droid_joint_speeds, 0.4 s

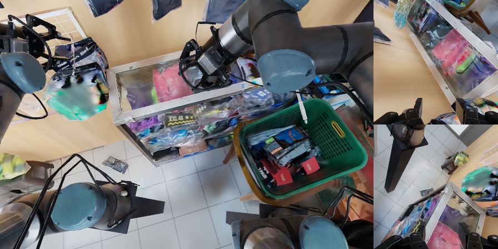R joints 102 -99 112 -109 -57 44, 371 59 293, -3 56 -83, 52 72 46, 52. L joints 107 -111 125 -136 -120 -62, 414 435 331, 59 -34 -73, -72 20 -67, 53. Camera 37 1 757, 38 9 -92, 14 -99 -4

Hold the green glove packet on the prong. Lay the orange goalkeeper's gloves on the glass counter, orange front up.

[0.07, 0.10, 0.01, -0.15, 0.10, 0.18, 0.40, 0.02, 0.03, 0.04, -0.10, -0.01, -0.18, 0.39]
